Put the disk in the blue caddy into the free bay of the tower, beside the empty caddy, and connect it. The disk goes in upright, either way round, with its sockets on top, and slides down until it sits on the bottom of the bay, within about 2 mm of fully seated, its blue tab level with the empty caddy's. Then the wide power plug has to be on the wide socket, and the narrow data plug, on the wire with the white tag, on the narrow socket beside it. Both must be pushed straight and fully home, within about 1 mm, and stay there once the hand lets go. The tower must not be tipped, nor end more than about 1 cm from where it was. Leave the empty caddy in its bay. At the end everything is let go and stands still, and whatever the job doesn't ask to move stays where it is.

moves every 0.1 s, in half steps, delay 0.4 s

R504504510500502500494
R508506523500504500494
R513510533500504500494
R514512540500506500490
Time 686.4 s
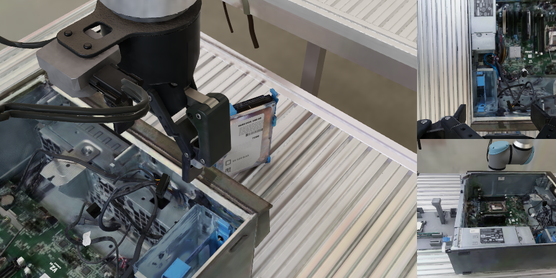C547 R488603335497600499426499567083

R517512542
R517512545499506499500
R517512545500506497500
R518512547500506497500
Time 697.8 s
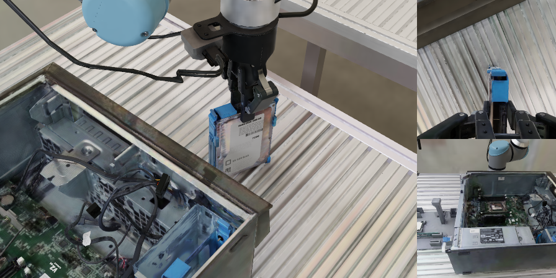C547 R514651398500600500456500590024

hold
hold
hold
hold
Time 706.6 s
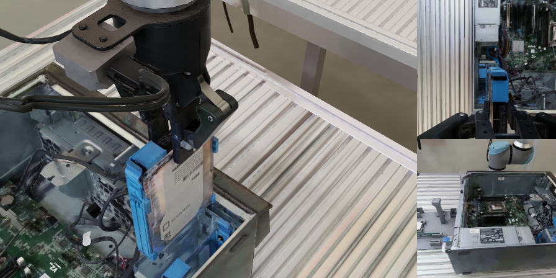C547 R491603337500600500424500564024

R494504497
R496504496
R496504496
R496502496
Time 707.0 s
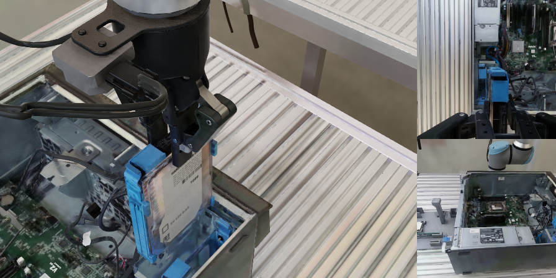C547 R491604337500600500424500564024

R496500499
R496498499
R496498499
R496496499
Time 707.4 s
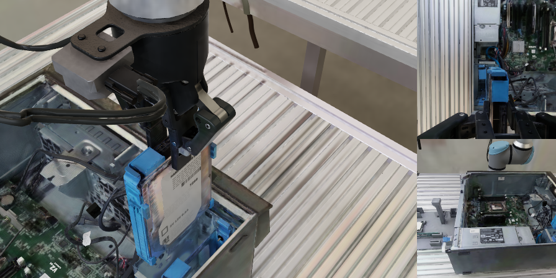C547 R491605337500600500424500564024

R497496497
R497496497
R497496497
R497502497
R497508497
R497516497
R496524499
R497526500
R497528500
R497530500
R497530500
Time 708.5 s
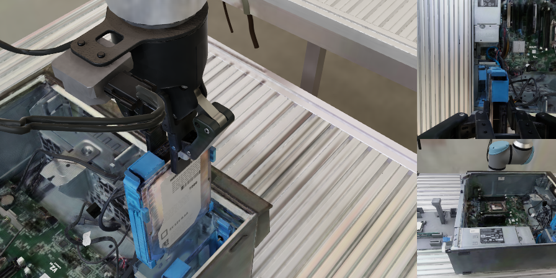C547 R491606337500600500424500564024

R499530499
R499530499
R499530499
R499532499
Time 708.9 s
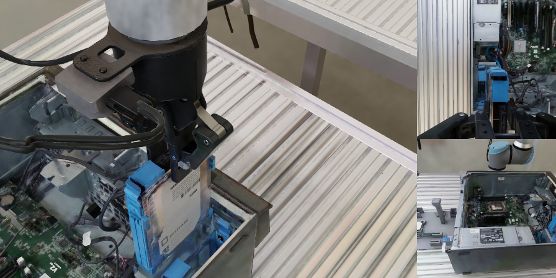C547 R491610337500600500424500564024

R499534499
R499534499
R499534499
R497534500
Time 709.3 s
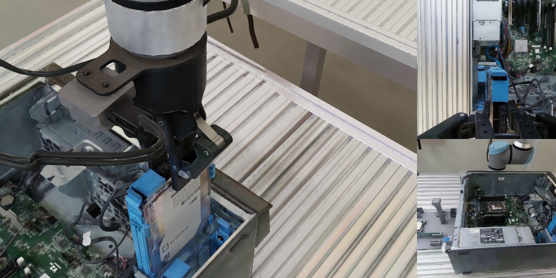C547 R491613337500600500424500564024

R497534500
R497534500
R499534499
R499534499
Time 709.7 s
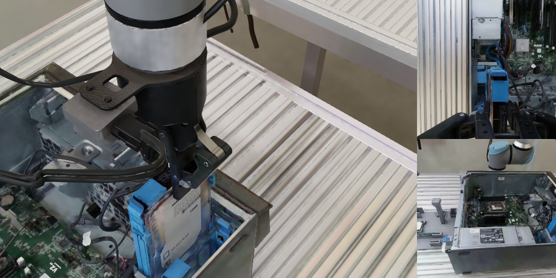C547 R491617337500600500424500564024

R499534499
R499534499
R499534499
R499534499
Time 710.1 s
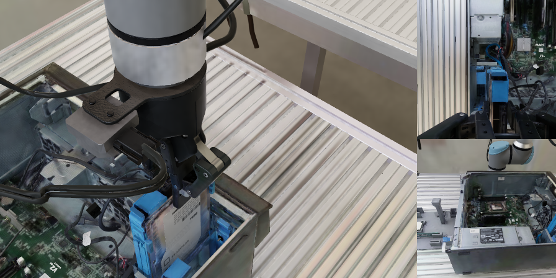C547 R490620337500600500424500564024

R499536499
R499536499
R497536500
R497534500
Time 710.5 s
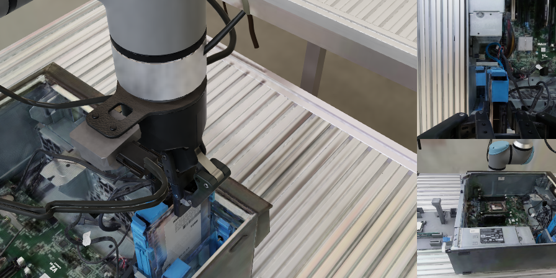C547 R491625337500600500424500564024

R497534500
R499534499
R499534499
R499534499
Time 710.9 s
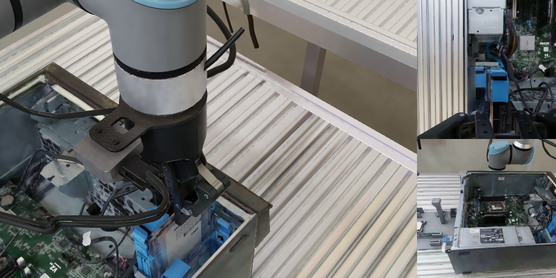C547 R491629337500600500424500564024

R499534499
R499534499
R499526499
R497526500
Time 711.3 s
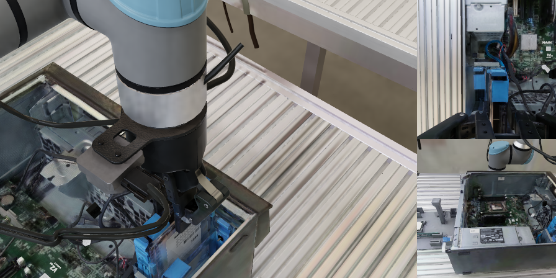C547 R491632337500600500424500564024

R497524500
R497522500
R499522499
R499520499
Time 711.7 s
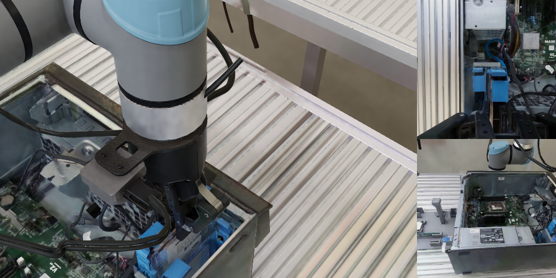C547 R491636337500600500424500564024

R499520499
R499518499
R499518499
R499516499
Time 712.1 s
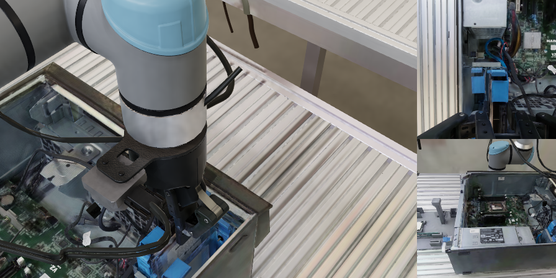C547 R491638337500600500424500564024

R499514499
R499514499
R499512499
R497512500
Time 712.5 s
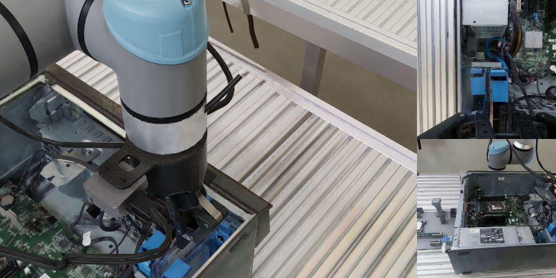C547 R491640337500600500423500564024

R497510500
R499510499
R499510499
R499510499
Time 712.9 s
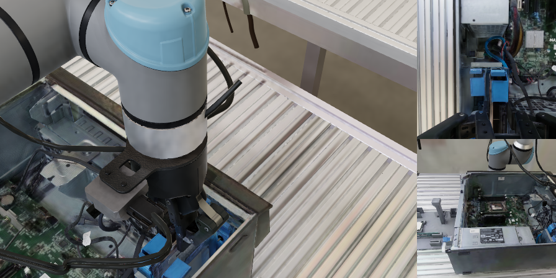C547 R491641337500600500423500564024

R499510499
R499510499
R499510499
R499510499
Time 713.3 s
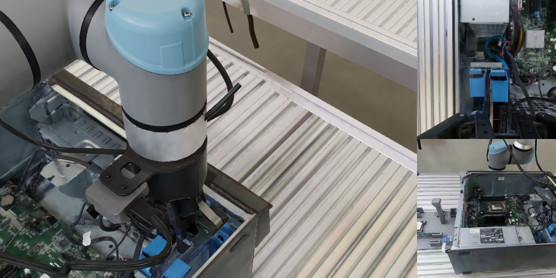C547 R491642337500600500423500564024

R499510499
R499508499
R499506499
R499504499
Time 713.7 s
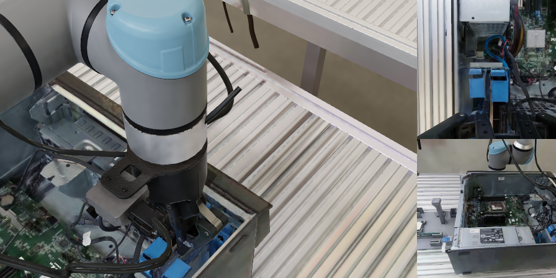C547 R491643337500600500423500564024

hold
hold
hold
hold
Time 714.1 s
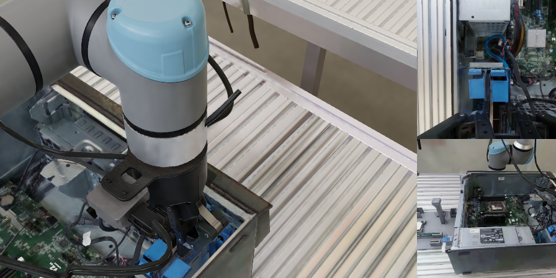C547 R490645337500600500424500564024

hold
R499500501500498500514
R499500501500498500506
R499500501500498500506
R500498500500500500506
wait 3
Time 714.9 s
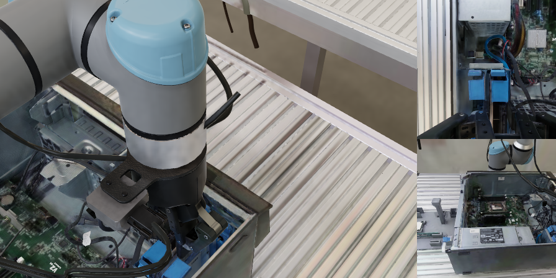C547 R490645337500600500423500564025

hold
hold
hold
hold
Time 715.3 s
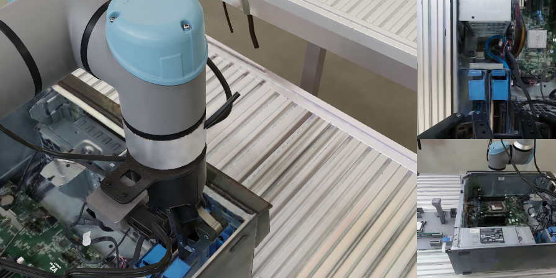C547 R490645337500600500423500564030

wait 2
R499464501500494500500
R499430501500490497500
R500420500500474494500
R500420500501460490500
R497432500503450489500
R496440501501442487500
R487450501501438487500
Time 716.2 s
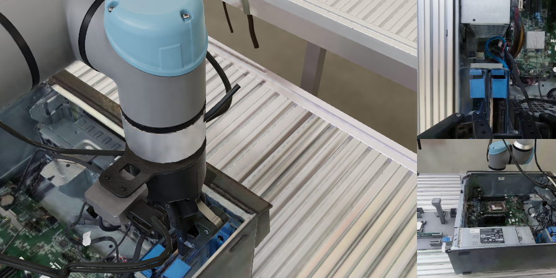C547 R490641337500600500422500563030

R480456503501436484500
R470466504501436484500
R460478506503436486500
R467486504501450490500
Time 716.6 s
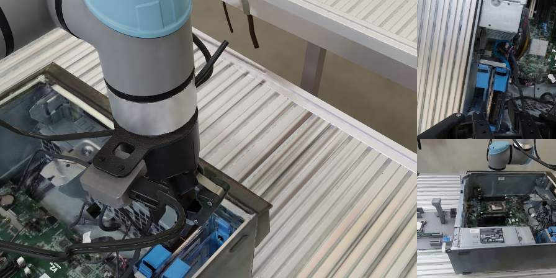C547 R490631337505600501410504544030

R465494504501450490500
R462498504501450490500
R470502504501460490500
R465502504501456490500
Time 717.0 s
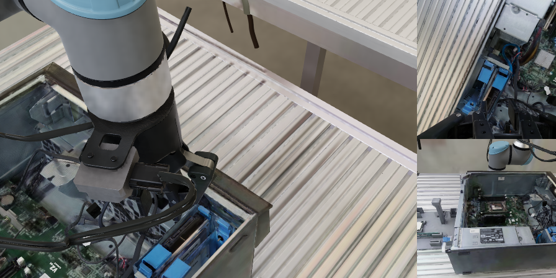C547 R487627337510599503403509523030

R465504504501454490500
R470502504501460490500
R467502504501458490500
R467504504501458490500
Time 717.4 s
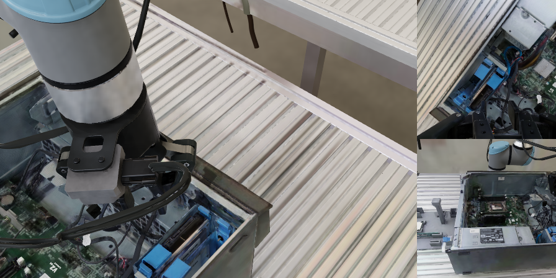C547 R483627337514599507401514501030

R467504504503460492500
R469504506503460492500
R470504504501462493500
R473502504501464493500
